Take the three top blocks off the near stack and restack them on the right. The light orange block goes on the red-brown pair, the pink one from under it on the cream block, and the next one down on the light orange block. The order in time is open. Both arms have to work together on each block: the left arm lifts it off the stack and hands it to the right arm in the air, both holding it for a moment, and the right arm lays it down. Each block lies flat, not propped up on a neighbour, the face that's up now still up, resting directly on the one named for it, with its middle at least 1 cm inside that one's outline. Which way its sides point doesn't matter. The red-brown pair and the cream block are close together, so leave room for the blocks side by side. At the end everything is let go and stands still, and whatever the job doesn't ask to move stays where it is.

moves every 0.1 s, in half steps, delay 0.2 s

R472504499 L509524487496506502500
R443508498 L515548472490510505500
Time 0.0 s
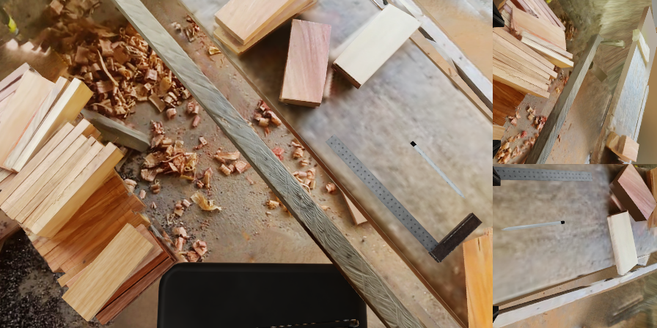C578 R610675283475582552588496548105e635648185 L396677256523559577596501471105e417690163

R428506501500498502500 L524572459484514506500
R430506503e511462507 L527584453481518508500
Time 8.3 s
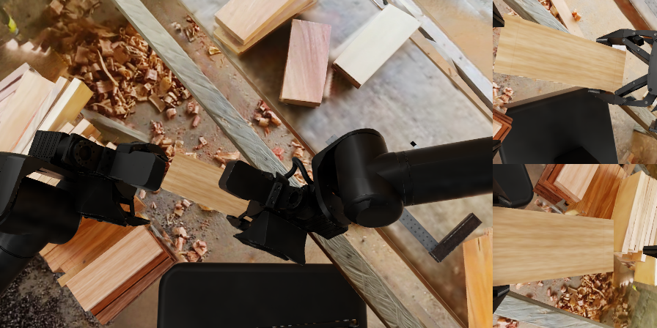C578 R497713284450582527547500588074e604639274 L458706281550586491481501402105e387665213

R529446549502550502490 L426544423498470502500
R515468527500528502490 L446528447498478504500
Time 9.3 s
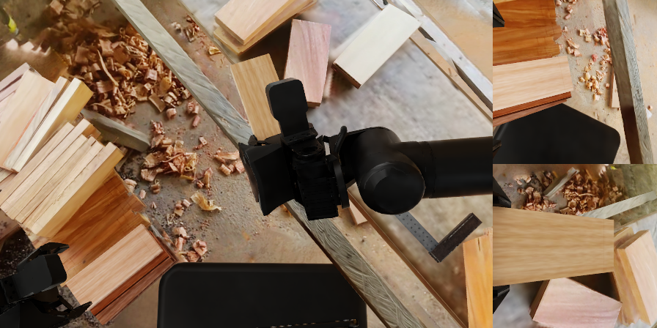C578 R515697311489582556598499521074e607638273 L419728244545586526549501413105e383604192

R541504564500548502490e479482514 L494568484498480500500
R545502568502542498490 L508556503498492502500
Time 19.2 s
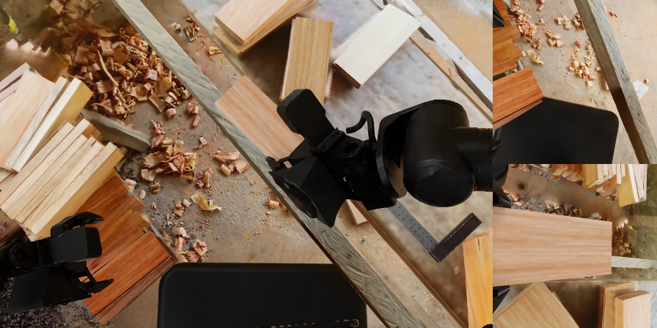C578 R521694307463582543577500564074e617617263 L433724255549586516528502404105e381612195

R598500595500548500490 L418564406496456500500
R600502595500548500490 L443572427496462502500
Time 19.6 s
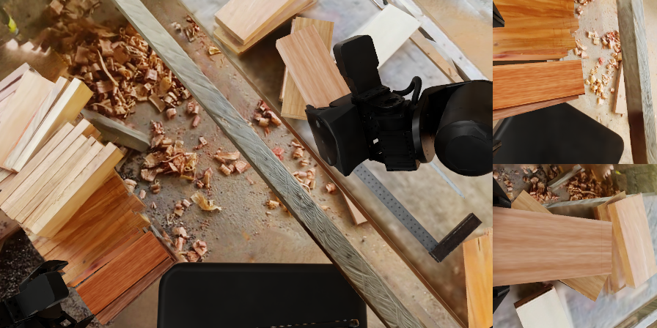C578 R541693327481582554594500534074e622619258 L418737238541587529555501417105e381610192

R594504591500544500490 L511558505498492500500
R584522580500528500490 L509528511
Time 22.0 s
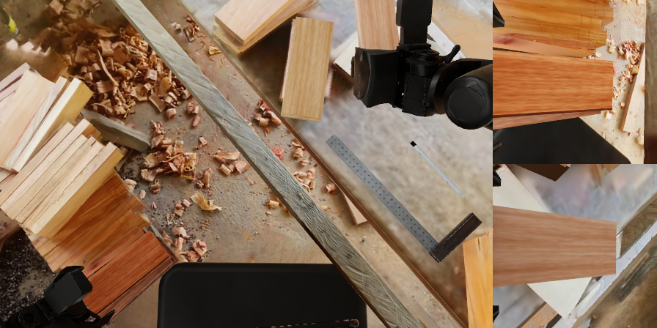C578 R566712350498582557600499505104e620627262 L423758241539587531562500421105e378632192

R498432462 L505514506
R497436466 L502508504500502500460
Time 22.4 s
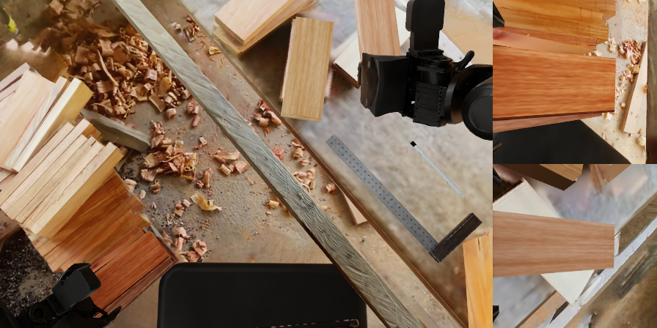C578 R567702342498582557600499505104e625624256 L424761242539587531561500421097e378636192

R498486496 L500500502500500500460
L500500502500500500460
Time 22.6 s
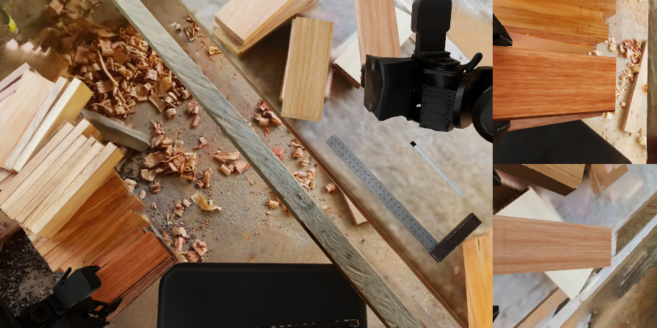C578 R566698340497582557600500505104e626623254 L424761242539587531561500421074e378636192

L500500502500500500460
L500498502500500500460
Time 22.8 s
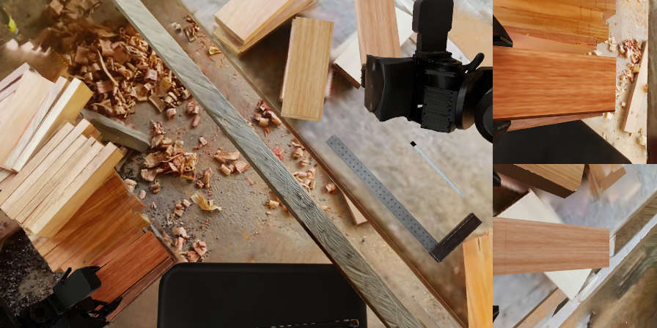C578 R566698340497582557600500505104e627623253 L424761242539587531561500421074e378636192

R501484474500496500500 L500478502
R501472446500492500500 L500458502
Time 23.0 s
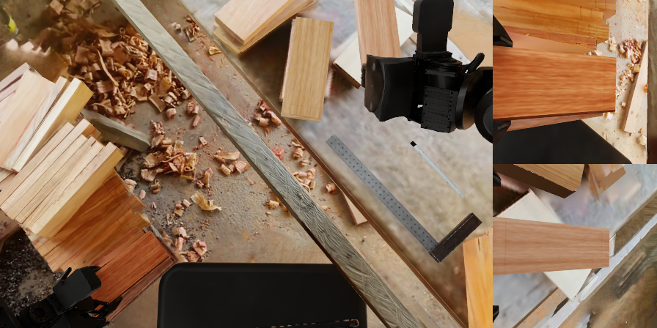C578 R566698340497582557600500505104e627623253 L424761242539587531561500421074e378636192

R476472422500476500500 L507428505502508500490
R455478410500460502500 L513410509502514498490
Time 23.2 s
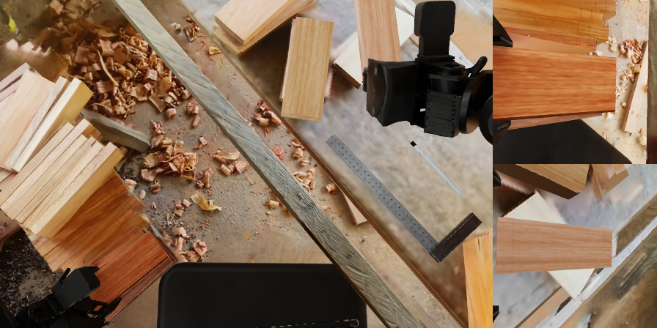C578 R567696335496582557600499508104e629624249 L424758242539587530562500421074e378632192

R432490404500452502500 L544408536502530498490
R420498405502452500500 L570414557502544498490
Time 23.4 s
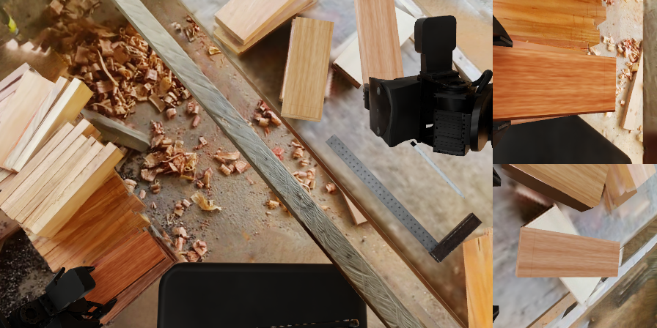C578 R562694325488583555598500522104e632625244 L424749242540587528558500418074e378625192

R412504402502450500500 L593426581504548498490
R412506404500448500500 L597440589504548500490
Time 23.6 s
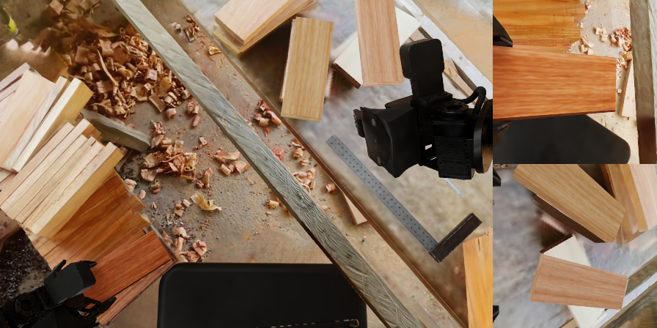C578 R554694316479582553592499539104e634625242 L430741247544587521544499410074e378623193

R412508404500448500500 L604442592506550497490
R410508404500448500500 L598442595506548497490
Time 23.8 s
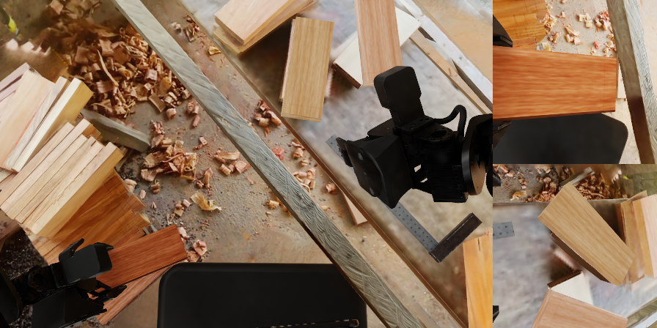C578 R545694306469582548583500555104e633625242 L440736255547587511528498404074e378631195

R412512400498448500500 L598444595506546497490
R412512402500448500500 L596446593506546497490
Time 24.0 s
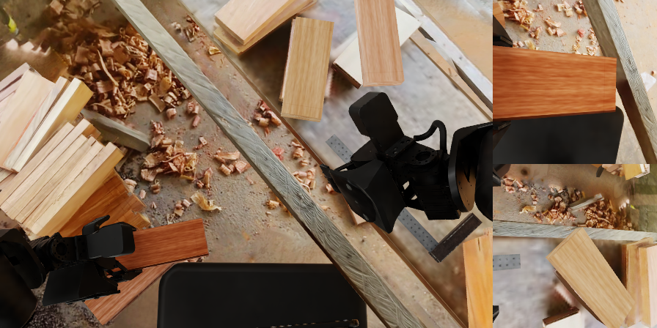C578 R536695296460582542572499570104e632624245 L450731263549587502509498400074e380648199

R410516406500450500500 L587454582504542498490e568612600
R407518411498450500500 L575460571502538498490e566574600
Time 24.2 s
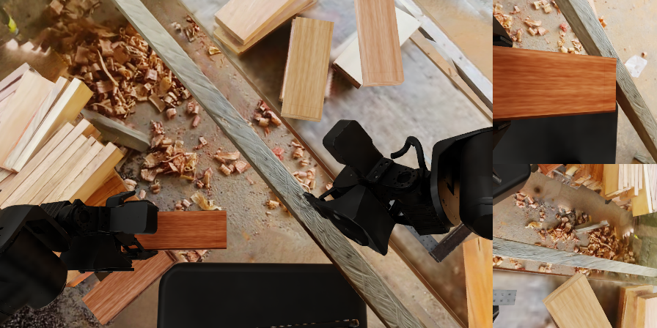C578 R527696287453582534558499582104e629622250 L460725272549587495491499400074e385663207

R412528440498462498500 L558470557502528498490
R415536470500472498500 L543476546502520500490
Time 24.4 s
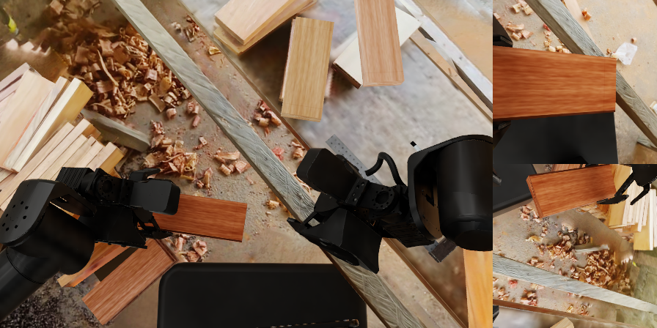C578 R517698278448582525542500591104e623620257 L468721279549586488477499403074e392672217

R431536497500486500500e430518565 L522488522500510502490
R446532507e446524548 L507496507
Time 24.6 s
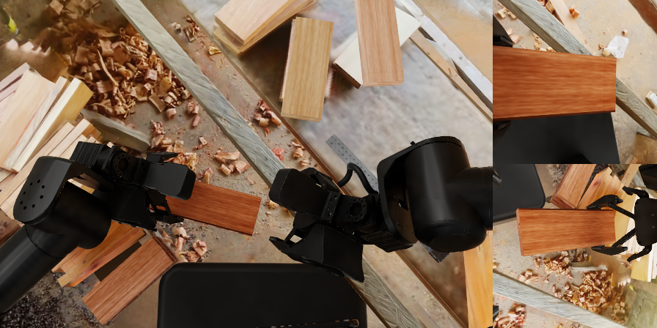C578 R509701275446582520533499594104e616620265 L473719284548586485470500405074e396674224

R473520507
R490508501
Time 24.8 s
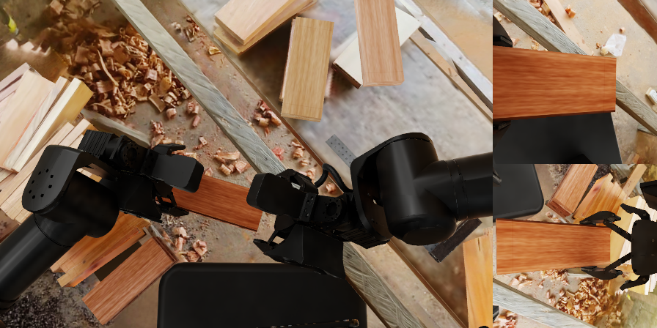C578 R503704275446582519532499595104e610621270 L474718285547587485469500405074e397675226

hold
hold
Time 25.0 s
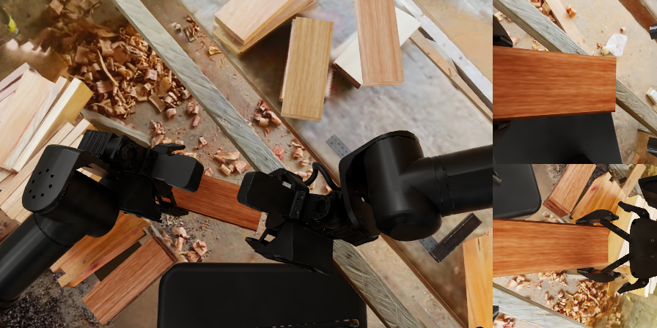C578 R502705276446582518531500595104e608622271 L474718285547587485469500405074e397675226

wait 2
R486518503
R473538509
R471548507
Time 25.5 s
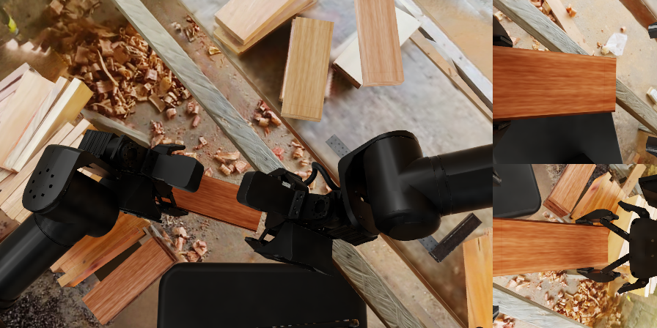C578 R501706276445582519531499595104e607623273 L474718285547587485469500405074e397675226

R473548507
R477540506
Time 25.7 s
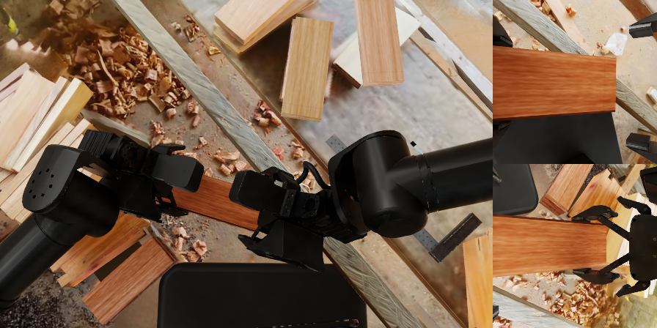C578 R497710277445582519531499595104e603626275 L474718285547587485469500405074e397675226

R482536504
R488526503
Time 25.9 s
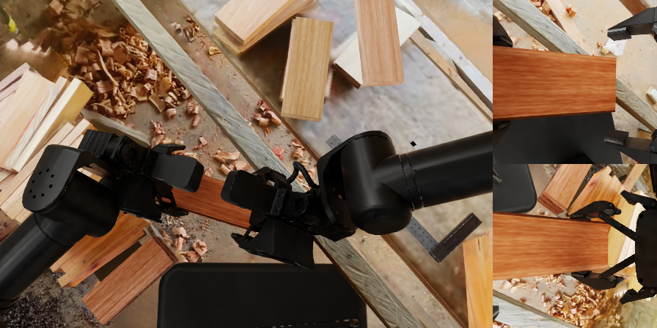C578 R495714278445582518531499595104e600628277 L474718285547587485469500405074e397675226

R492520501
R494510501500498500460
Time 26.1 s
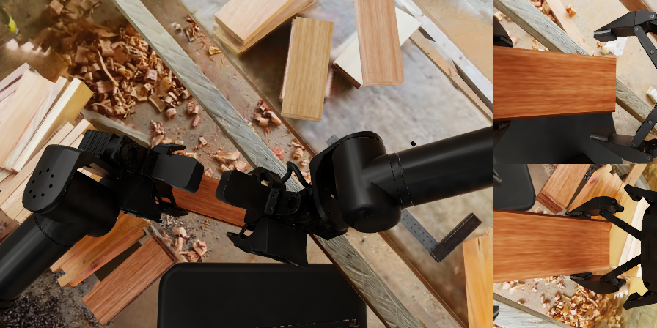C578 R493717278445582518531500595104e598630278 L474718285547587485469500405074e397675226

R498506500500498498460
R502502500500500498460
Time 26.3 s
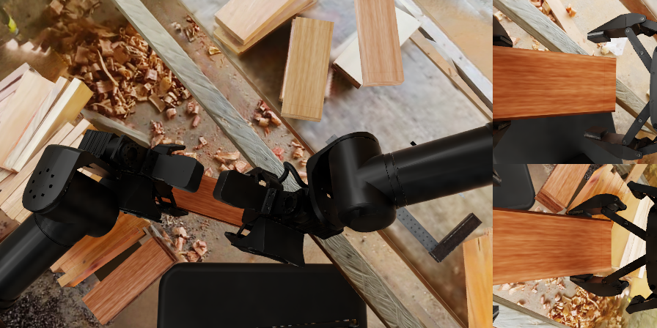C578 R493718279445582518531499595098e597630279 L474718285547587485469500405074e397675226

R502500500500500500460
R502500500500500500460
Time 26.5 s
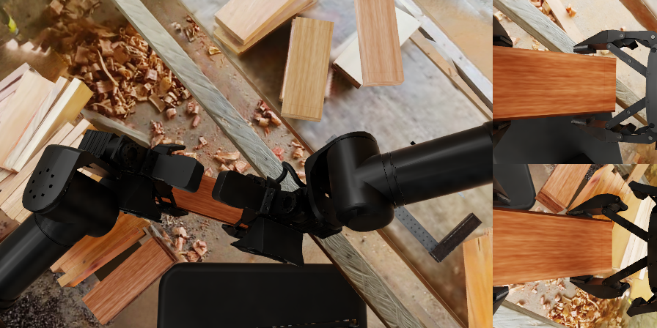C578 R493718279446582518531499595074e596631279 L474718285547587485469500405074e397675226

R502500500500500500460
R502500500500500500460
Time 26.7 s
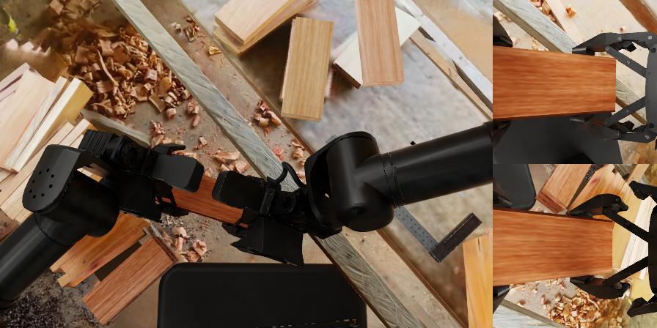C578 R493718279446582518531499595074e596631279 L474718285547587485469500405074e397675226

hold
hold
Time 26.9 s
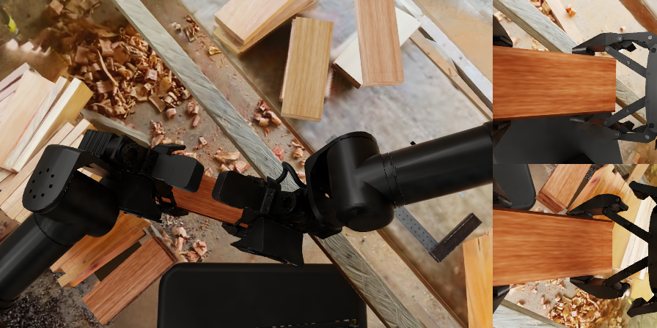C578 R493718279446582518531499595074e596630279 L474718285547587485469500405074e397675226

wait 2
L500500500500500500532
L498500500500500500532
L492490501500500500527
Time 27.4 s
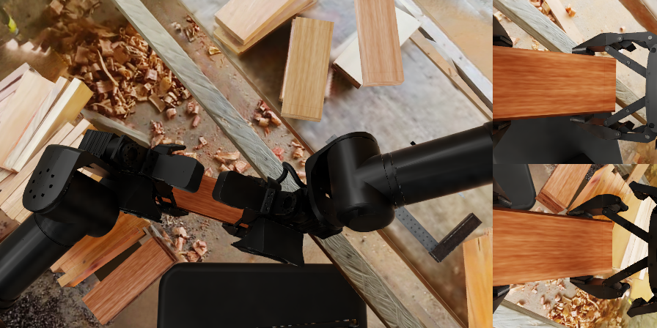C578 R493718279446582518531499595074e597630279 L474718285547587485469500405077e397675226

R496498500 L486478503500500500510
R496498500 L477456510
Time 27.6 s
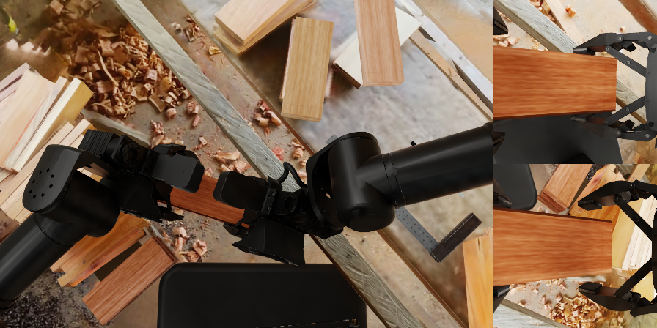C578 R493718279446582518531499595074e597630279 L473718285547587484469500405103e397674226

L469442513
R508478517500512500490 L446436523e470452501
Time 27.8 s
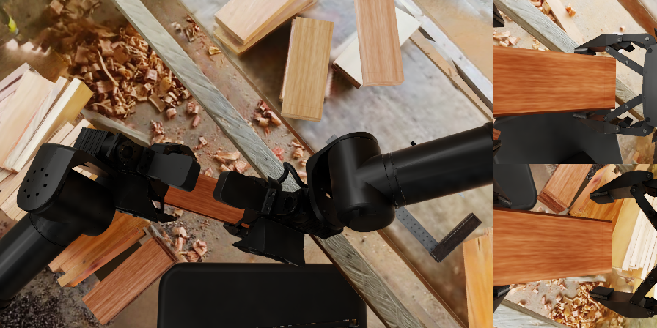C578 R493718279446582518531499595074e597630279 L472714285547587483468499405105e396673226

R519460534500524500490 L426434527e466444497
R525444548502538502490 L413452535
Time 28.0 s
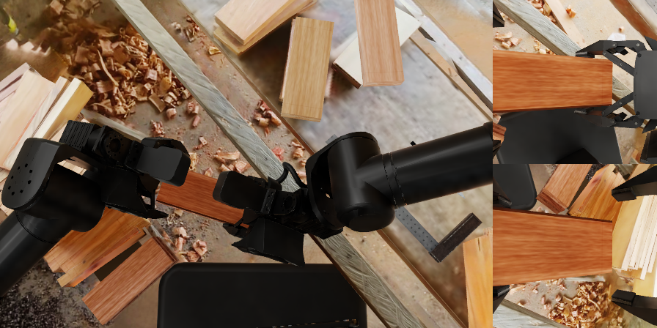C578 R494717279447583519534500594074e598630278 L467707287548586483467500405105e393668226

R527438550500548502490 L415470535
R527438548500550502490 L426482527
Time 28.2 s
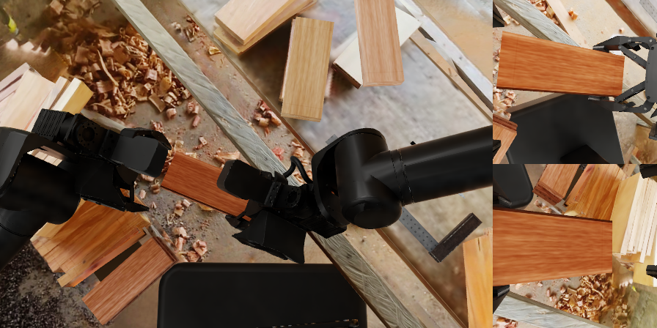C578 R497712285450582527547499588074e600628277 L458702290547587484467500405105e390664226

R527438548502552502490 L438486522
R529442549502552502490 L467492513e488474499
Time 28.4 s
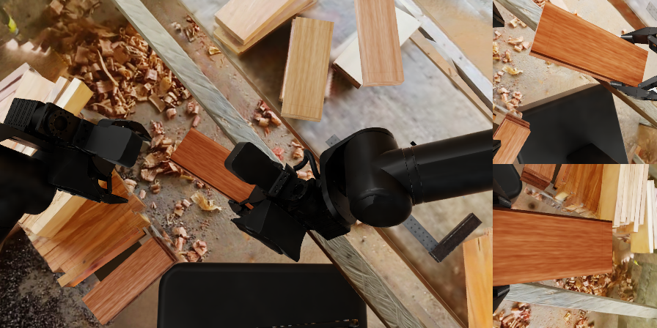C578 R500706290456583536563500578074e603627275 L451700293547587484468500405105e389662225

R529448551500550502490 L489496507e490474501
R534456557500550500490
